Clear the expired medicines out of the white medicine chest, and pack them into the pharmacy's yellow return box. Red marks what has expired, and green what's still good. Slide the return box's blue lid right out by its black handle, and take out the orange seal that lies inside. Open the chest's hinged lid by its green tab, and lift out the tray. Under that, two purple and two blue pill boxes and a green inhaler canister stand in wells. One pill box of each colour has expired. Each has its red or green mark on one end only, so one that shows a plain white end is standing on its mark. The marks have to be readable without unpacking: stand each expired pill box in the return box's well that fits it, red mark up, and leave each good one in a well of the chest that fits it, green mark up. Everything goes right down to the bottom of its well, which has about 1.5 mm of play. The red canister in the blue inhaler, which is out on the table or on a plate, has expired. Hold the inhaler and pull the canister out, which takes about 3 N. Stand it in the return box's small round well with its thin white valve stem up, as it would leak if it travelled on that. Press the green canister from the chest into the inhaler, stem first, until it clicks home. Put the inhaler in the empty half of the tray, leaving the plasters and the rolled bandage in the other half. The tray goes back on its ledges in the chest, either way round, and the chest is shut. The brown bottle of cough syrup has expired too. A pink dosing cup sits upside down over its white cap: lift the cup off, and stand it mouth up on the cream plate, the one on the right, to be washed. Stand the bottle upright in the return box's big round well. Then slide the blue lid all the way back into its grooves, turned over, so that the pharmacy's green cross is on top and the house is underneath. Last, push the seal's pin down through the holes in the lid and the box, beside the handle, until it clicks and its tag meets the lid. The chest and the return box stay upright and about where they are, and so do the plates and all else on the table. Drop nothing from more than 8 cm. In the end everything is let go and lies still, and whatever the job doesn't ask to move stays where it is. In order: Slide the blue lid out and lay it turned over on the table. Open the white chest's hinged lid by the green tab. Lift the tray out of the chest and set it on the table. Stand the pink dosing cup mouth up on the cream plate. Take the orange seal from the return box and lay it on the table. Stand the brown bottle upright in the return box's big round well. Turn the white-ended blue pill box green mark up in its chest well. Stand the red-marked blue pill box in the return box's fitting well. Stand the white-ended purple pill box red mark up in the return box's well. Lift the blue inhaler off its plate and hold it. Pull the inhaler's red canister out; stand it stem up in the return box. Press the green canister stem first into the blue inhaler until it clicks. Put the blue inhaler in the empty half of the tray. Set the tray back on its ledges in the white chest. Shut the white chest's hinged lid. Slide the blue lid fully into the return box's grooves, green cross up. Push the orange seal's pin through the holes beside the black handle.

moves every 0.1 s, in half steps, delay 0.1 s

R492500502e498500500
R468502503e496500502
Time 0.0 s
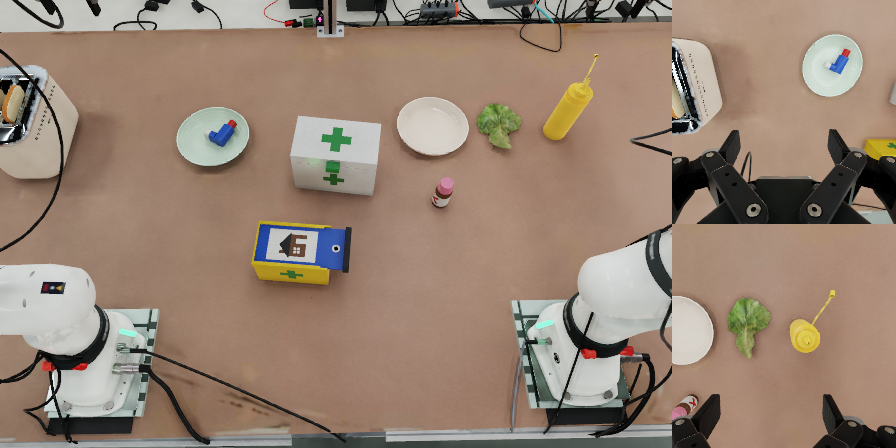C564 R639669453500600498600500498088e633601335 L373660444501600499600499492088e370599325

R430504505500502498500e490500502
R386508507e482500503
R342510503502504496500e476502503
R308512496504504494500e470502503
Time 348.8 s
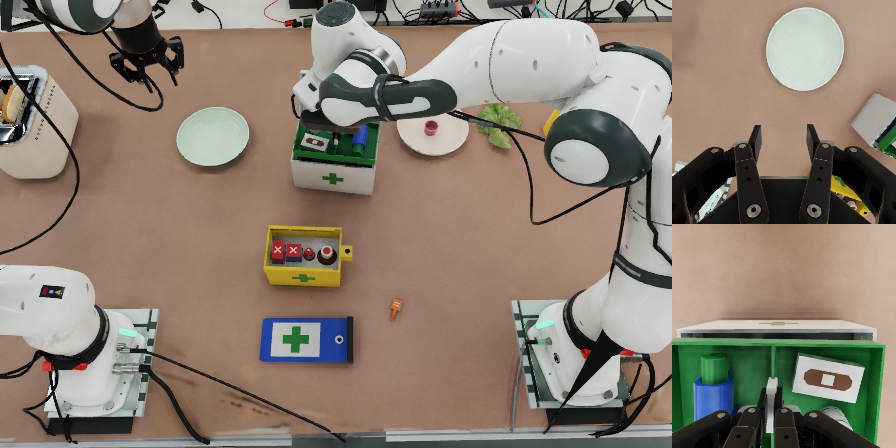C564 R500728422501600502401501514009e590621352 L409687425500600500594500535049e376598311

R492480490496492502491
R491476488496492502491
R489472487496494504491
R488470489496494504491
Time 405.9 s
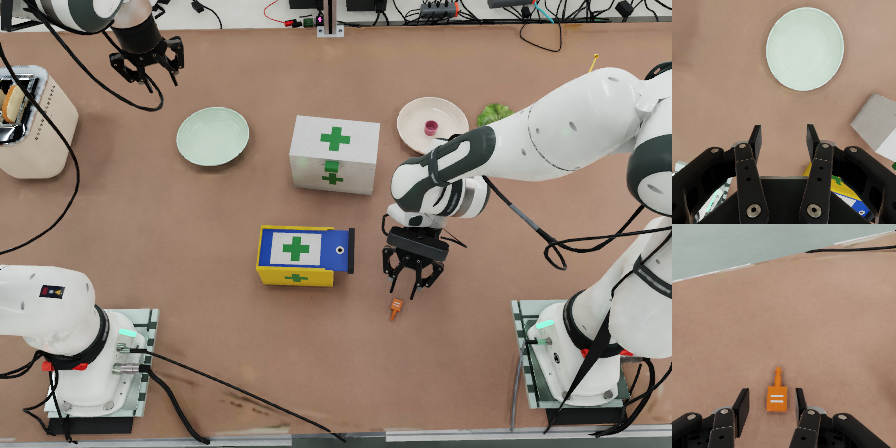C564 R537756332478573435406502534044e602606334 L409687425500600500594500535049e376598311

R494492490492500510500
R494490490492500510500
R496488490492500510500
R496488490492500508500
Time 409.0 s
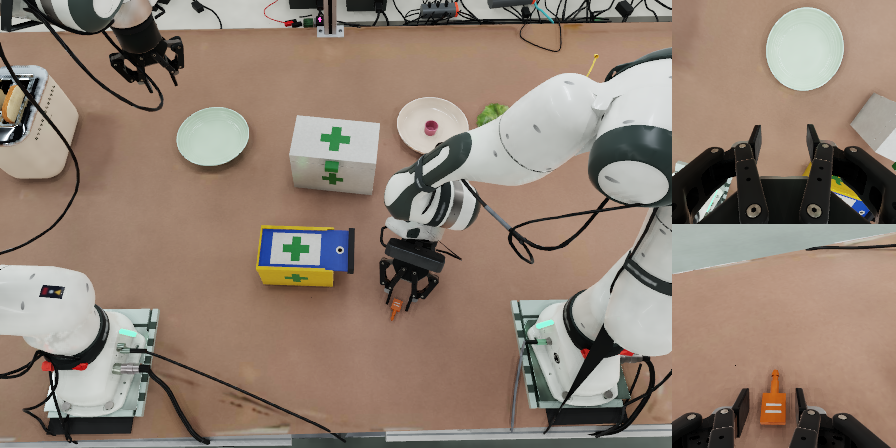C564 R535765328475569432406500535044e595612341 L409687425500600500594500535049e376598311

R502506502
hold
hold
hold
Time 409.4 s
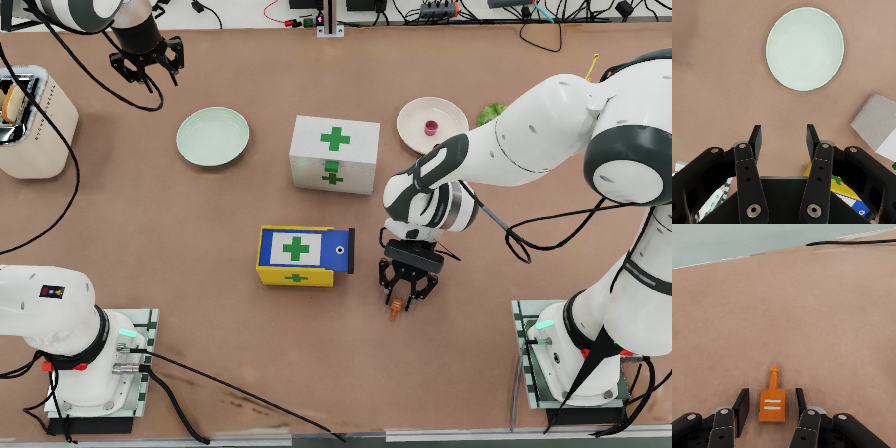C564 R535765329475569432406500535044e594612341 L409687425500600500594500535049e376598311

hold
hold
hold
hold
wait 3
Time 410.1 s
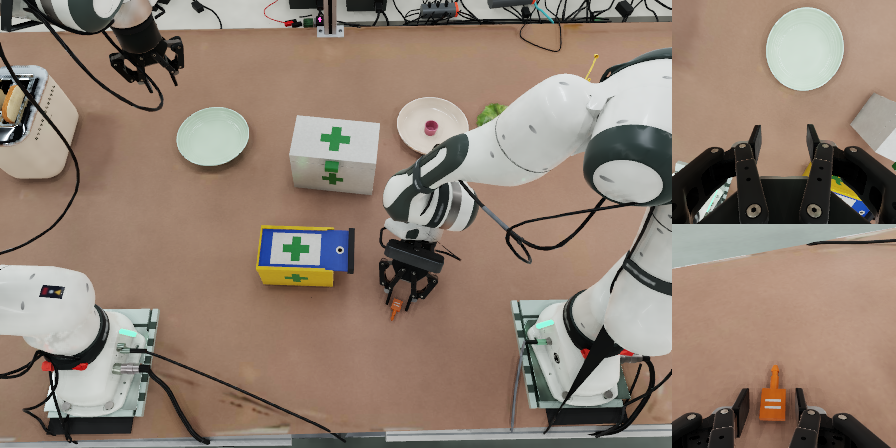C564 R535765329475569432406500534044e594612341 L409687425500600500594500535049e376598311

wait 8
R500498500500500500460
R500498500500500500460
R500498500500500500460
R502498500500500500474
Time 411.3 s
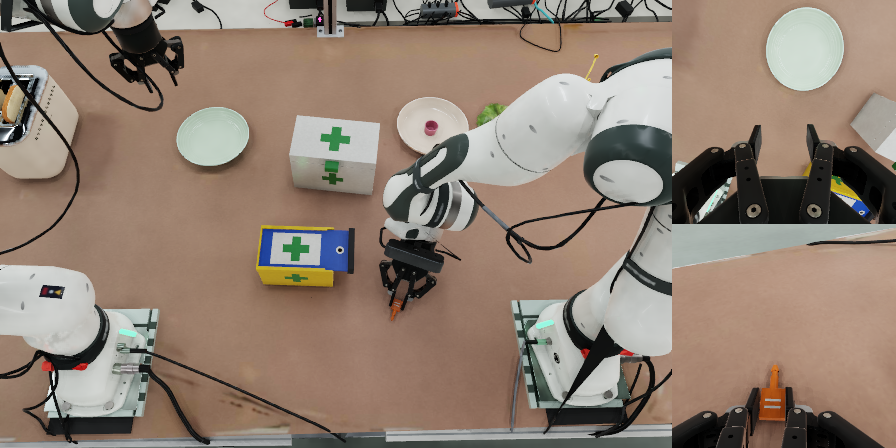C564 R535765329475569432406500534022e594612341 L409687425500600500594500535049e376598311

R502498500500500500479
R502498500500502500479
R502498500500502500479
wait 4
R500472498
R500446498
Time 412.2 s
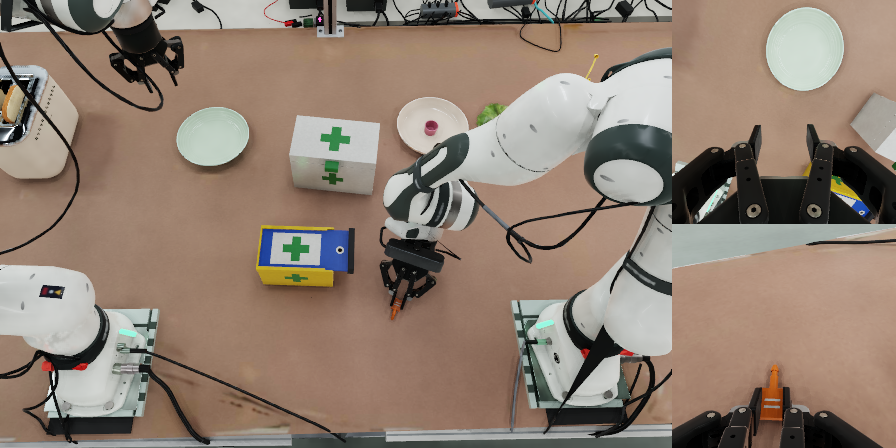C564 R535765329475569433406500535022e596611340 L409687425500600500594500535049e376598311

R500404498
R502370494
R506362494
R508366496
